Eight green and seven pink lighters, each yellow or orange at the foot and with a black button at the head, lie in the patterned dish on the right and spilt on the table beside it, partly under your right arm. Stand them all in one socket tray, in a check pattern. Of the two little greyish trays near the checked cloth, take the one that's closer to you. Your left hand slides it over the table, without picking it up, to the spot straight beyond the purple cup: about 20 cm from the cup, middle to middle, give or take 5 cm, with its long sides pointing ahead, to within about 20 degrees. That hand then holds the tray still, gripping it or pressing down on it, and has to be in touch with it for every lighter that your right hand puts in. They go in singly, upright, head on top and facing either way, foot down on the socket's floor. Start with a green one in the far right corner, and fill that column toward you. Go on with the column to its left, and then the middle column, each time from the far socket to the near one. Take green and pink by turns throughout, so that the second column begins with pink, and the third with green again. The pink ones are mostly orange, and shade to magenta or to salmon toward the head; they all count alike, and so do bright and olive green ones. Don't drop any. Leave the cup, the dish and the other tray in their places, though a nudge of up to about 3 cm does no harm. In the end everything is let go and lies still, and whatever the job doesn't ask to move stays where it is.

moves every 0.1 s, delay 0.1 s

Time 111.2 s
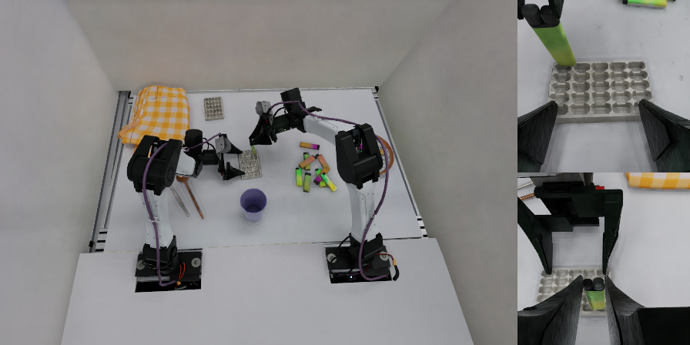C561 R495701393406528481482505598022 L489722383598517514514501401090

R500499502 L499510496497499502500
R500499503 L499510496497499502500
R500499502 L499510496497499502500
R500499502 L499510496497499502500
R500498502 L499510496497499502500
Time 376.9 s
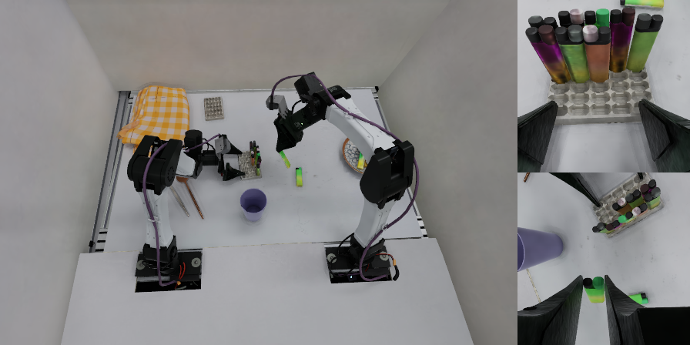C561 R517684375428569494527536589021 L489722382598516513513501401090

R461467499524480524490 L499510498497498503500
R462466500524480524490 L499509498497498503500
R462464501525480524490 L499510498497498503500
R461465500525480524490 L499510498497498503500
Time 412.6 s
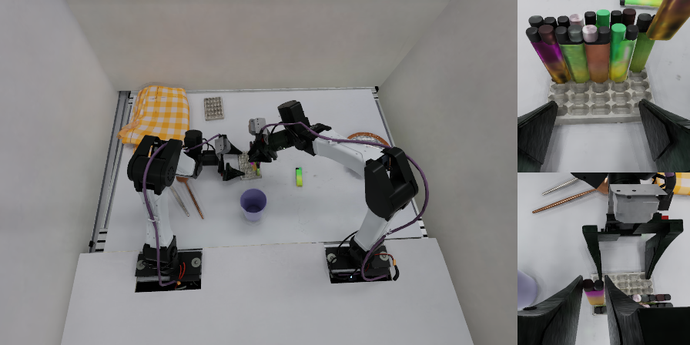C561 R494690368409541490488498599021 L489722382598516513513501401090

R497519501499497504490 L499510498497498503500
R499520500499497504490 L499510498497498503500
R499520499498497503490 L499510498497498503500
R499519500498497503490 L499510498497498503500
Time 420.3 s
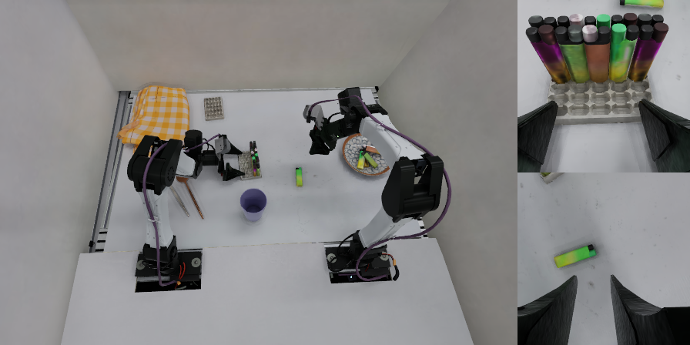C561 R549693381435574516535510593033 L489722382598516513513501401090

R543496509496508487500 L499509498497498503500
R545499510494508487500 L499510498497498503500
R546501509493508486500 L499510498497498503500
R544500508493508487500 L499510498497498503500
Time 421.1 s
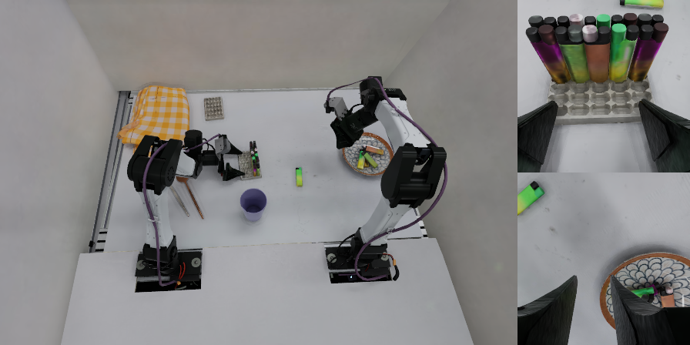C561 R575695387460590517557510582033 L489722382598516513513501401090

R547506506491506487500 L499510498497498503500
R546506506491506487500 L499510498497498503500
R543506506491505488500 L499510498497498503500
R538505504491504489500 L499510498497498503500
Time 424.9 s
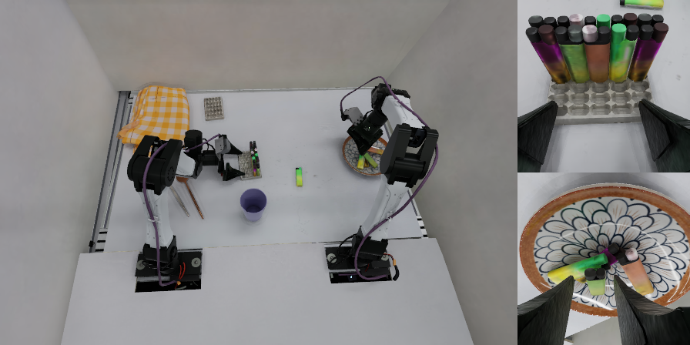C561 R602714392486599502570509571040 L489722382598516513513501401090

R497504503 L499509498497498503500
R497504504 L499510498497498503500
R497504502 L499510498497498503500
R496502502 L499510498497498503500
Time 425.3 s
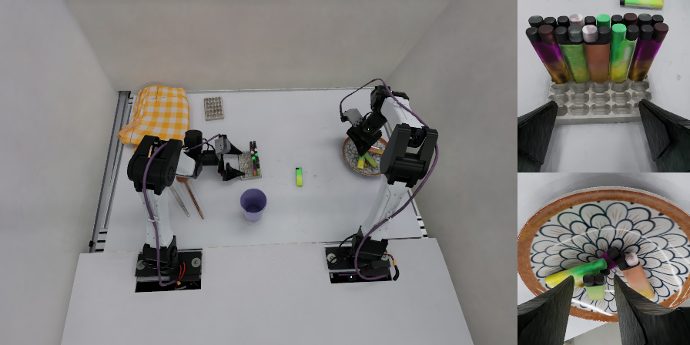C561 R603716392486599503570508571040 L489722382598516513513501401090

R496501501 L499510498497498503500
R496500501 L499510498497498503500
R496500501 L499510498497498503500
R496500501 L499510498497498503500
R497500501 L499510498497498503500
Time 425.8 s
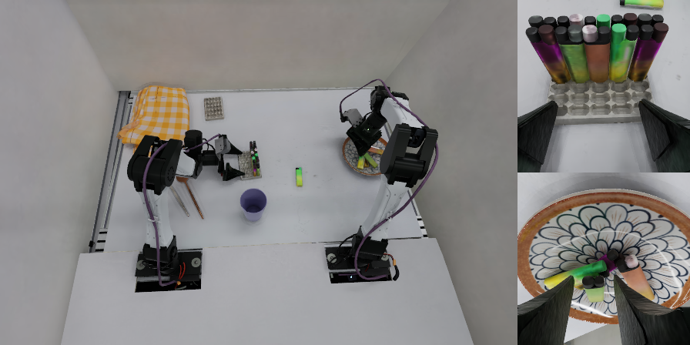C561 R602717392485599503570508571040 L489722382598516513513501401090

R498500501 L499510498497498503500
L499510498497498503500
L499510498497498503500
L499510498497498503500
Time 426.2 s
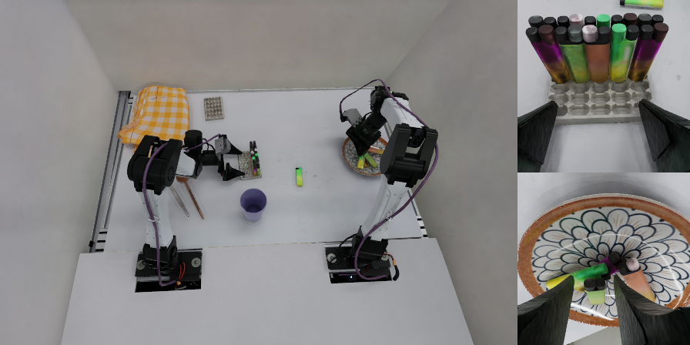C561 R602717393484599504570509571040 L489722382598516513513501401090

L499509498497498503500
R500500500500500500468 L499510498497498503500
R500500500500500500468 L499510498497498503500
R500500500500500499476 L499510498497498503500
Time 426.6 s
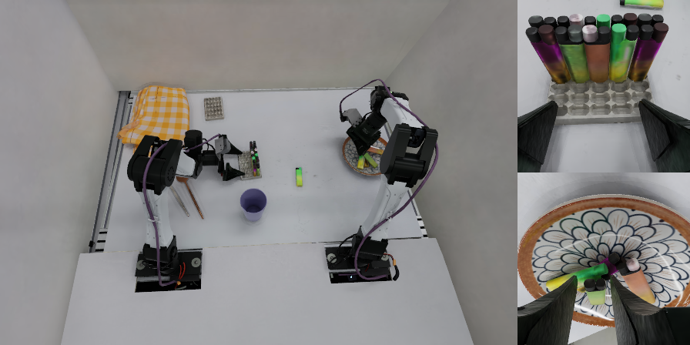C561 R602717393484599504570509571027 L489722382598516513513501401090

R500500499499500500488 L499510498497498503500
R500499499499500500488 L499510498497498503500
R501499499499500500488 L499510498497498503500
R500494499 L499510498497498503500
R500490499 L499510498497498503500
R500476499 L499510498497498503500
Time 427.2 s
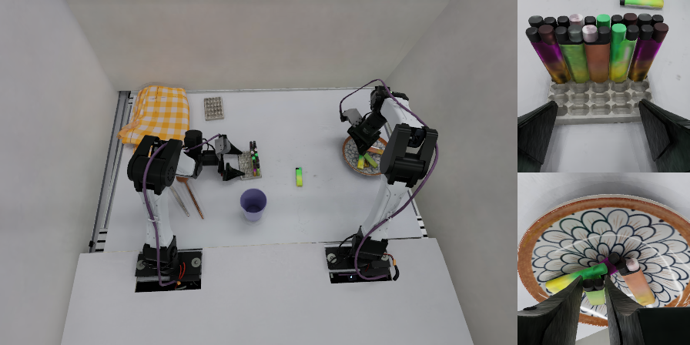C561 R602717392484599503570509571021 L489722382598516513513501401090

R501463501 L499510498497498503500
R501454503 L499510498497498503500
R500454500 L499510498497498503500
R499468495 L499510498497498503500
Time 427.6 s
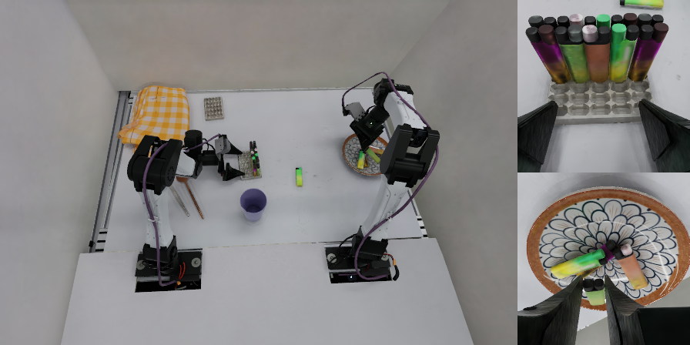C561 R602708394484599505570508571021 L489722382598516513513501401090

R499481493 L499509498497498503500
R499490494 L499510498497498503500
R499492497 L499510498497498503500
R500493500 L499510498497498503500
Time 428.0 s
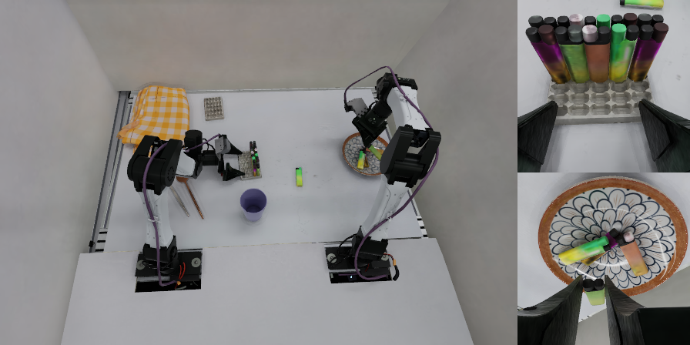C561 R602703393484599502570510571021 L489722382598516513513501401090

R500494501 L499510498497498503500
R501496501 L499510498497498503500
R500498501 L499510498497498503500
R501498501 L499510498497498503500
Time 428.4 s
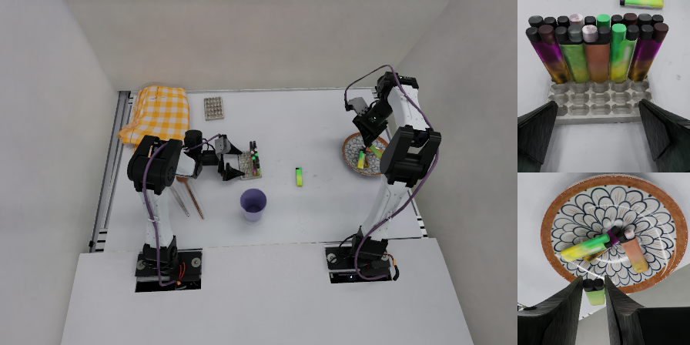C561 R602702392484599502570510571021 L489722382598516513513501401090

L499510498497498503500
L499510498497498503500
L499510498497498503500
R481487501506498503490 L499510498497498503500
R462475502511496508490 L499510498497498503500
R446463502516494512490 L499510498497498503500
R433453502519492515490 L499510498497498503500
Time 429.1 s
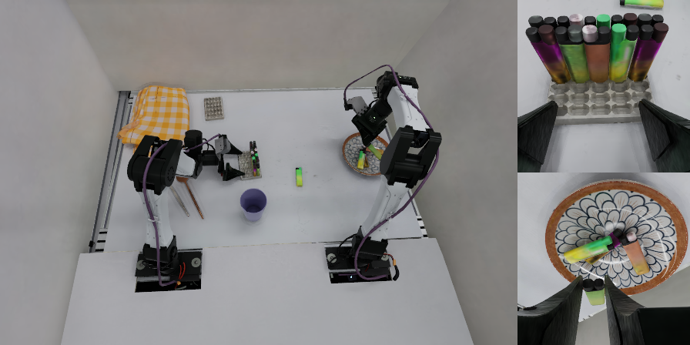C561 R598700392481598505569510572021 L489722382598516513513501401090

R434454503519493516490 L499510498497498503500
R441463503516494516490 L499510498497498503500
R448473503512495515490 L499510498497498503500
R449480503510495515490 L499510498497498503500
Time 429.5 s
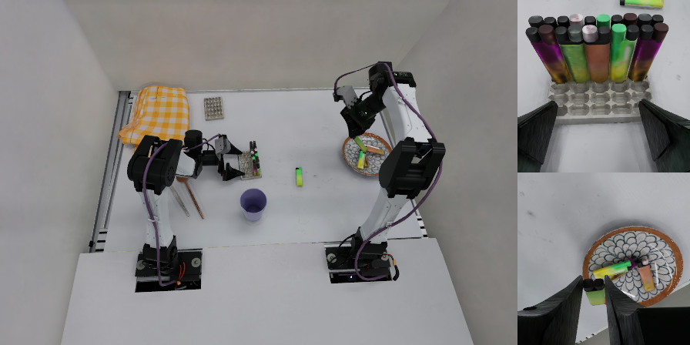C561 R581687392468593518561506579021 L489722382598516513513501401090

R447480502510494515490 L499510498497498503500
R445479501511493515490 L499510498497498503500
R444478502512492516490 L499510498497498503500
R443479503512492516490 L499510498497498503500
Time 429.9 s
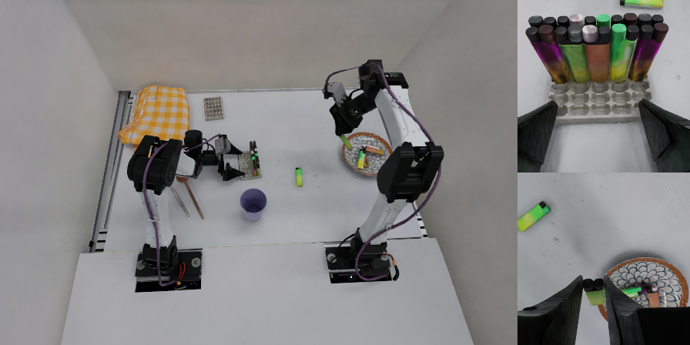C561 R568683392456587521555508583021 L489722382598516513513501401090

R444482503511492517490 L499510498497498503500
R443484503511492517490 L499510498497498503500
R443484503510491517490 L499510498497498503500
R443482503511491517490 L499510498497498503500
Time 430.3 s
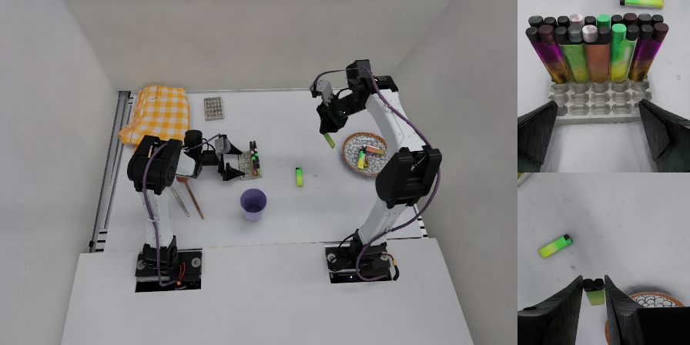C561 R553681391444580522547508588021 L489722382598516513513501401090

R442480503511490518490 L499510498497498503500
R442481502510489518490 L499510498497498503500
R443480502510489518490 L499510498497498503500
R442481502510488518490 L499510498497498503500
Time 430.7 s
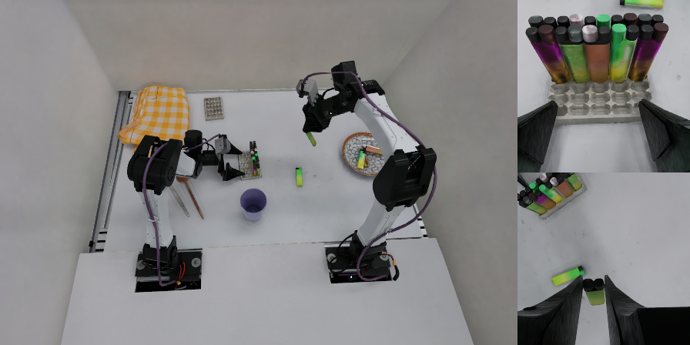C561 R539678392432570521537508593021 L489722382598516513513501401090

R442484501508487518490 L499510498497498503500
R444486500507487518490 L499510498497498503500
R443489501506487517490 L499510498497498503500
R442495502505486517490 L499510498497498503500
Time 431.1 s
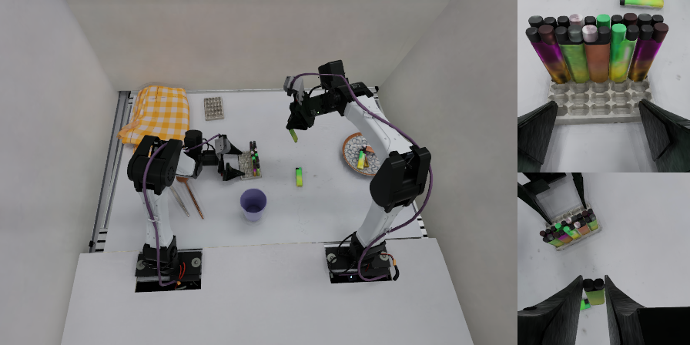C561 R524674391421559517525506597021 L489722382598516513513501401090

R444499502504486516490 L499510498497498503500
R443498501504485516490 L499510498497498503500
R443495501505485516490 L499510498497498503500
R445491501505485516490 L499510498497498503500
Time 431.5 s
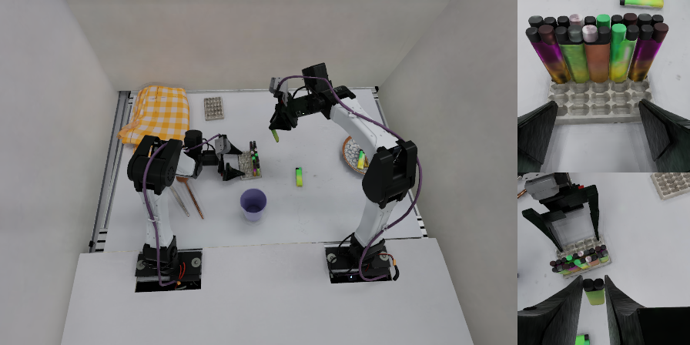C561 R510675391413549508513507599021 L489722382598516513513501401090

R443488501506484517490 L499510498497498503500
R443485502506484517490 L499510498497498503500
R446485501506484517490 L499510498497498503500
R457495499505488512490 L499510498497498503500
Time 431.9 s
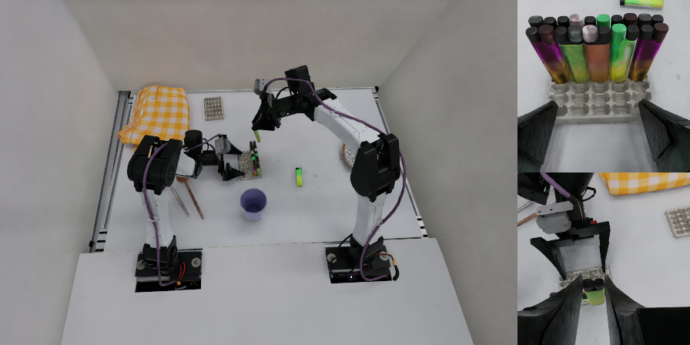C561 R495676392408539497499506600021 L489722382598516513513501401090

R469506497504492508490 L499510498497498503500
R479516497504495503490 L499510498497498503500
R484525498503496501490 L499510498497498503500
R488536497502497499490 L499510498497498503500
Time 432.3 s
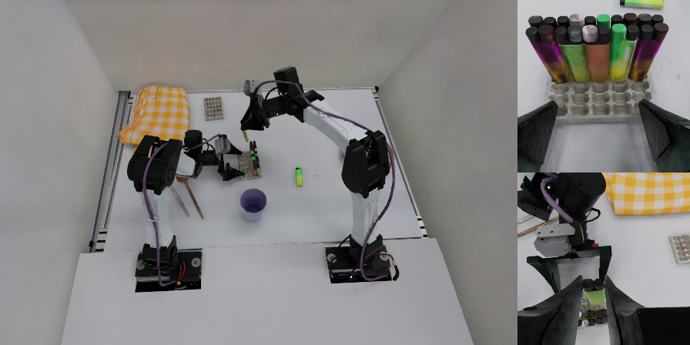C561 R488677392406534492493502600021 L489722382598516513513501401090

R490544497501498497490 L499510498497498503500
R493544498502498498490 L499510498497498503500
R494538501503499499490 L499510498497498503500
R495528501504499501490 L499510498497498503500
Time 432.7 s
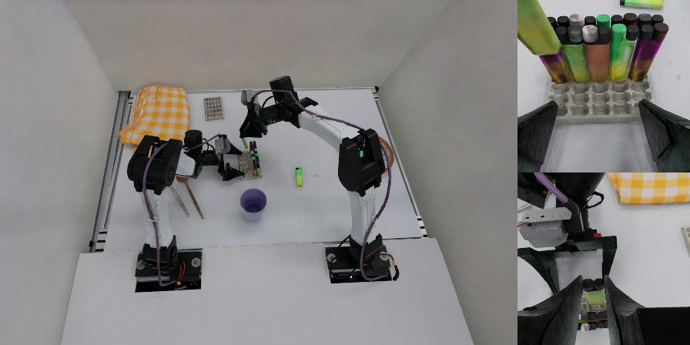C561 R487688391408537490491505599021 L489722382598516513513501401090

R496523502505499501490 L499510498497498503500
R498520503505499502490 L499510498497498503500
R499520503504499501490 L499510498497498503500
R500520502503499501490 L499510498497498503500
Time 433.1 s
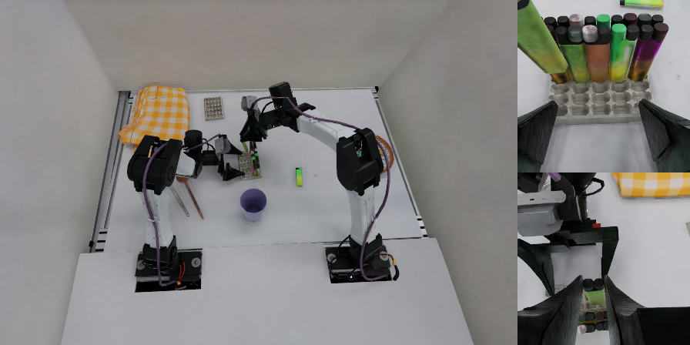C561 R487693391408537490491504599021 L489722382598516513513501401090

R501519503 L499510498497498503500
R502518503 L499510498497498503500
R502517503 L499510498497498503500
R501515502 L499509498497498503500
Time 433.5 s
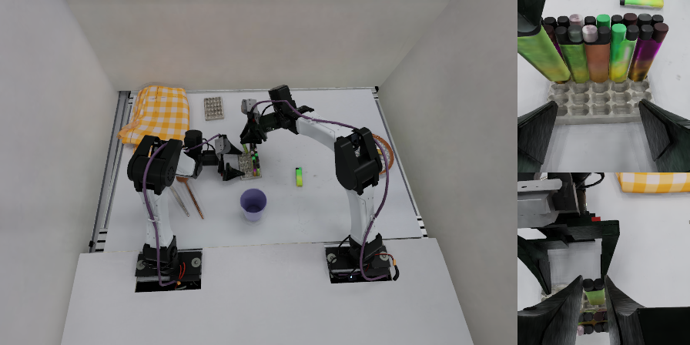C561 R487696391408537490490503599021 L489722382598516513513501401090

R501514502 L499510498497498503500
R501513502 L499510498497498503500
R500512501 L499510498497498503500
R500511500 L499510498497498503500
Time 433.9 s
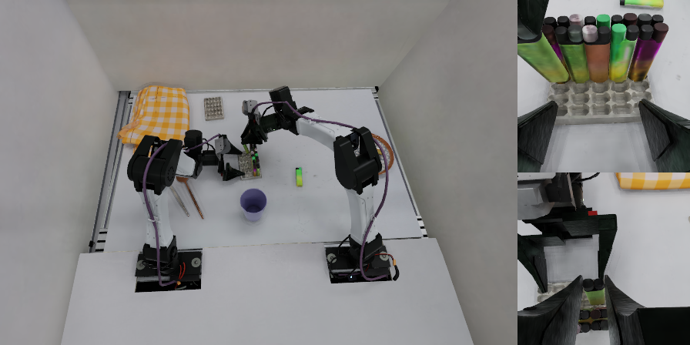C561 R488698392408537490490503600021 L489722382598516513513501401090

R500510499 L499510498497498503500
R500509500 L499510498497498503500
R500509499 L499510498497498503500
R499509499 L499510498497498503500
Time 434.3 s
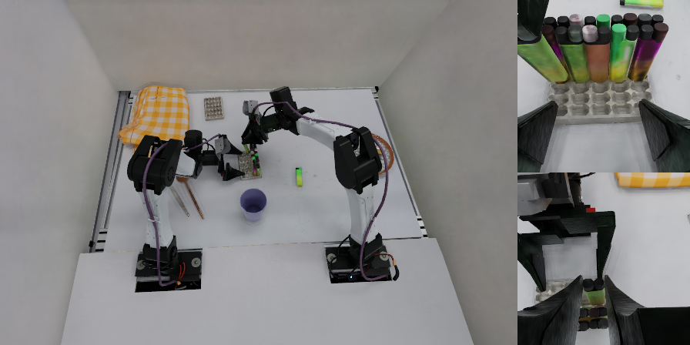C561 R488698392408537491491502600021 L489722382598516513513501401090

R499508499 L499510498497498503500
R499504500 L499510498497498503500
L499510498497498503500
R499497499 L499510498497498503500
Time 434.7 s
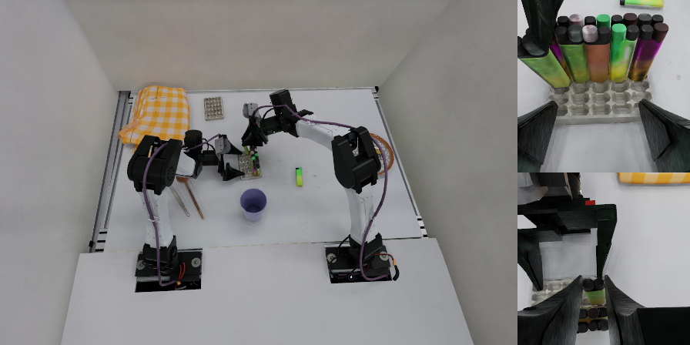C561 R488701392408537490490502600021 L489722382598516513513501401090

R499498499 L499510498497498503500
R500498499 L499510498497498503500
L499510498497498503500
L499510498497498503500
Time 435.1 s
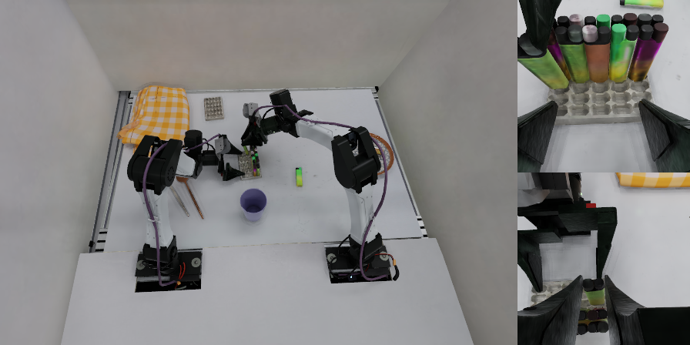C561 R488701392407536490490501599021 L489722382598516513513501401090

R502501499 L499510498497498503500
R503503500 L499510498497498503500
R503505500 L499509498497498503500
R503504500 L499510498497498503500
R502505500 L499510498497498503500
R501505500 L499510498497498503500
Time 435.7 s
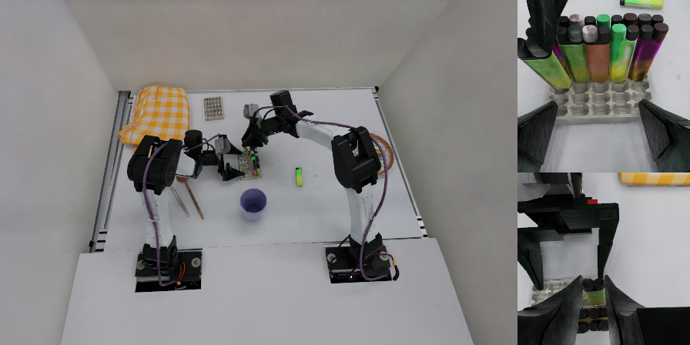C561 R488702392407536490489502599021 L489722382598516513513501401090

R500505500 L499510498497498503500
R499505501 L499510498497498503500
R499506501 L499510498497498503500
R498506500 L499510498497498503500
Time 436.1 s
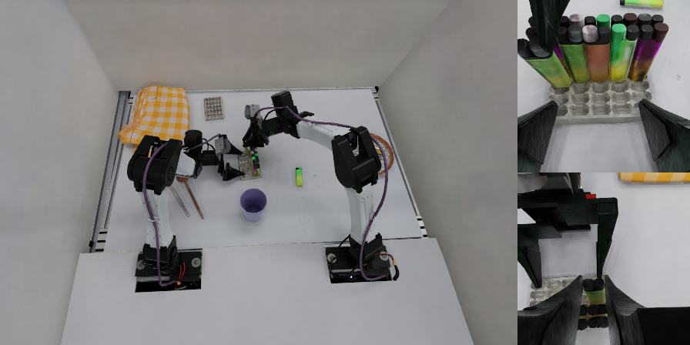C561 R489702392407536490490501599021 L489722382598516513513501401090

R498507500 L499510498497498503500
R498507499 L499510498497498503500
R498506499 L499510498497498503500
R498505499 L499510498497498503500
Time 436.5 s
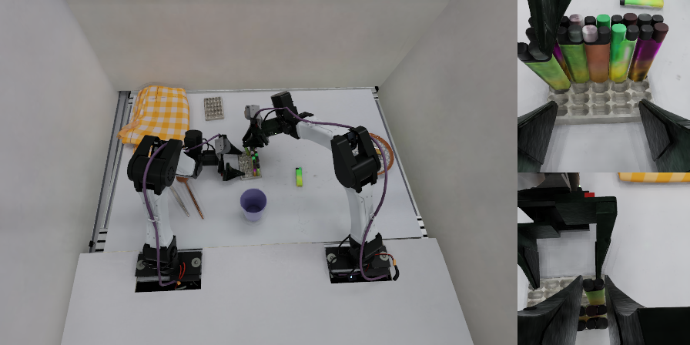C561 R489703392407536490490501599021 L489722382598516513513501401090

R498505499 L499510498497498503500
R498505499 L499510498497498503500
R498505499 L499510498497498503500
R499505499 L499510498497498503500
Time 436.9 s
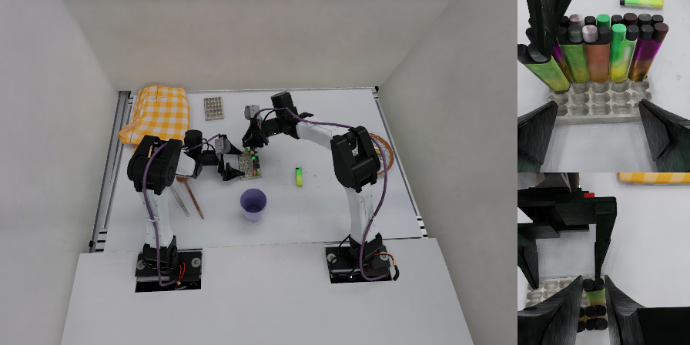C561 R488703392407535490490500599021 L489722382598516513513501401090

R499504499 L499510498497498503500
R499502499 L499510498497498503500
R499502499 L499510498497498503500
R500502499 L499510498497498503500
R500502499 L499510498497498503500
L499510498497498503500
L499510498497498503500
L499510498497498503500
L499510498497498503500
L499510498497498503500
R500501499500501499514 L499510498497498503500
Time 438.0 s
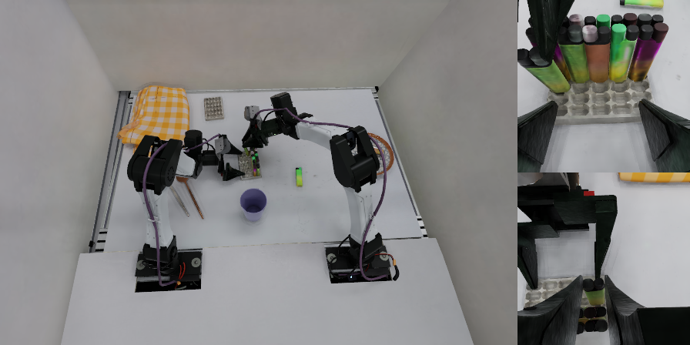C561 R488704392407536490490500599021 L489722382598516513513501401090

L499510498497498503500
R500500499 L499510498497498503500
R500496501500500501493 L499510498497498503500
R501493502501500502492 L499510498497498503500
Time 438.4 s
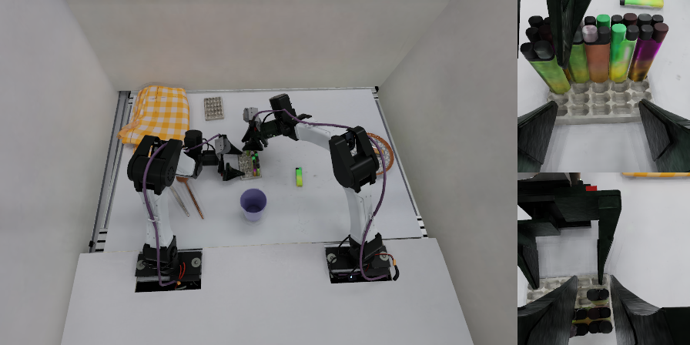C561 R488706391408538490490502599032 L489722382598516513513501401090

R502491503501500502493 L499510498497498503500
R503486503 L499510498497498503500
R505481503 L499510498497498503500
R510473504 L499510498497498503500
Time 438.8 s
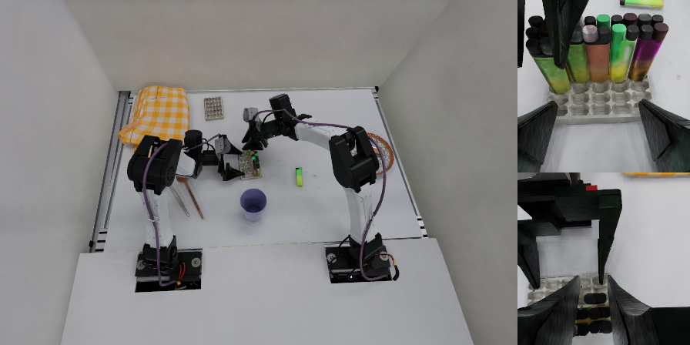C561 R488706391408538490490503599027 L489722382598516513513501401090

R516465506 L499510498497498503500
R528457507502500502500 L499510498497498503500
R537450509503499503500 L499510498497498503500
R545450509506502500500 L499510498497498503500
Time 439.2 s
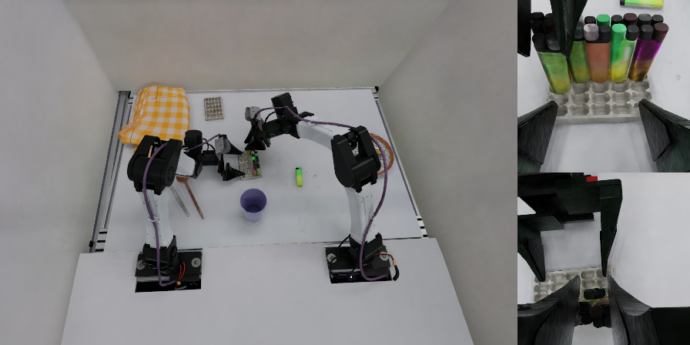C561 R492705391409540489491507599027 L489722382598516513513501401090

R549454507507506496500 L499510498497498503500
R541461502507506495500 L499509498497498503500
R542468501507507491500 L499510498497498503500
R545478500506509487500 L499510498497498503500
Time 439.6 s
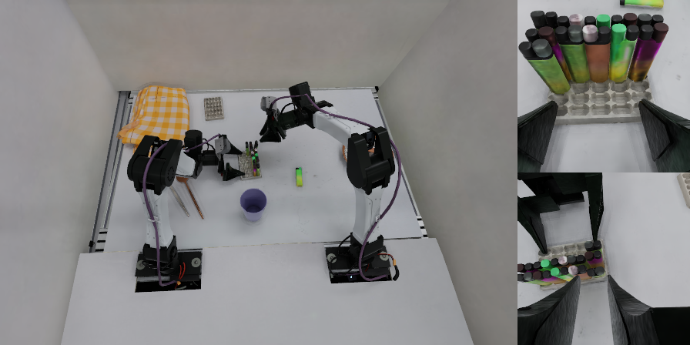C561 R505696395410544496498506600027 L489722382598516513513501401090

R545486501504509487500 L499510498497498503500
R549487502504510485500 L499510498497498503500
R552486503504510485500 L499510498497498503500
R547486502504509485500 L499510498497498503500
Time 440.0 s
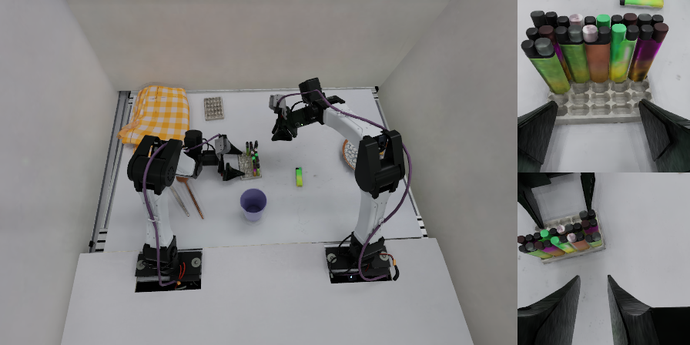C561 R516695395417556503508505600027 L489722382598516513513501401090

R549485502504508485500 L499510498497498503500
R550484503505508484500 L499510498497498503500
R547482504505507485500 L499510498497498503500
R548479506506506484500 L499510498497498503500
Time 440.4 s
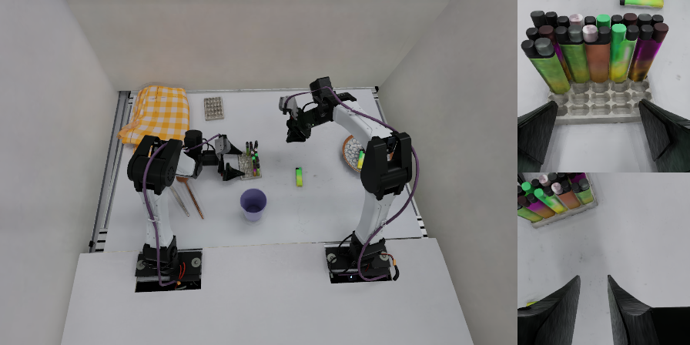C561 R530698394428569508517507598027 L489722382598516513513501401090

R550476508506506483500 L499510498497498503500
R548476507506505484500 L499510498497498503500
R550479506504505484500 L499510498497498503500
R552483504503504483500 L499510498497498503500
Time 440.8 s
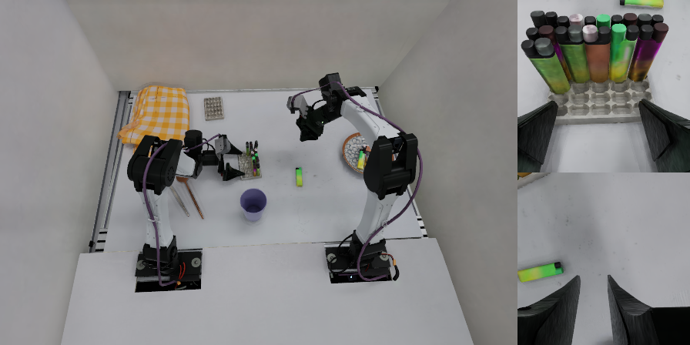C561 R543697396441580512524504597027 L489722382598516513513501401090

R549484504502503484500 L499510498497498503500
R551487504501503483500 L499510498497498503500
R552492503499503482500 L499510498497498503500
R550496503497502482500 L499510498497498503500
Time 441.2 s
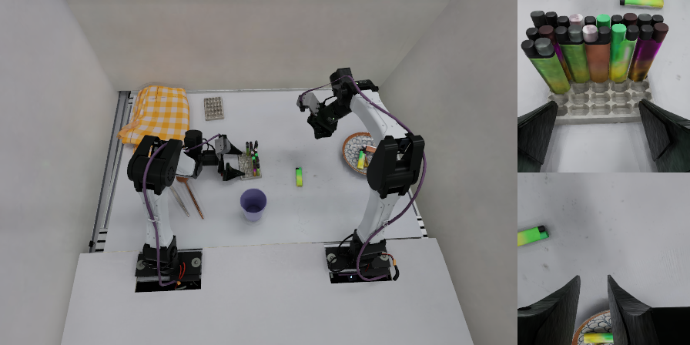C561 R556694397455588514529499596027 L489722382598516513513501401090

R551502502495502482500 L499510498497498503500
R553504502494501481500 L499510498497498503500
R550503501494501482500 L499510498497498503500
R552503501494500482500 L499510498497498503500
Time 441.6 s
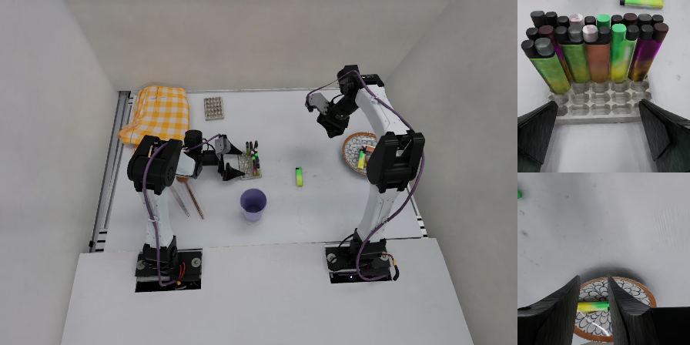C561 R569696398470595511532499595027 L489722382598516513513501401090

R553504500493500482500 L499510498497498503500
R550504500493500483500 L499510498497498503500
R551506500492499483500 L499510498497498503500
R552508499491499483500 L499510498497498503500
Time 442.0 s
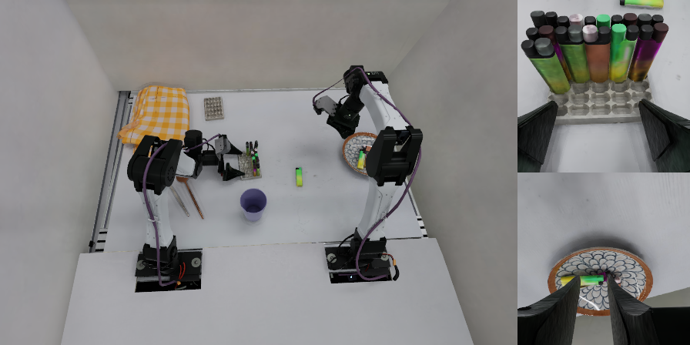C561 R582700399486599505534500594027 L489722382598516513513501401090

R550507499491498484500 L499510498497498503500
R547506498491498485500 L499510498497498503500
R542504498491497486500 L499510498497498503500
R536501498493497488500 L499510498497498503500
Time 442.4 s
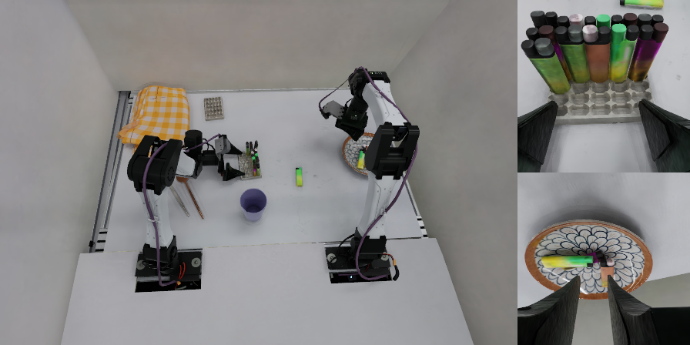C561 R594704400500600496534504594027 L489722382598516513513501401090

R532499497493497490500 L499510498497498503500
R527498496494498492500 L499510498497498503500
R524497497495498493500 L499510498497498503500
R518495497497498495500 L499510498497498503500
